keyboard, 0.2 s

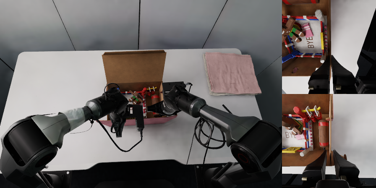R 129 766 267, -1 99 14, 100 0 8, 19. L -62 768 224, -1 100 1, 7 1 -100, 2. Camera 859, 3 91 41, 100 -3 0

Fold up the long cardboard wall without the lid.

R> r2 s1 L> x2
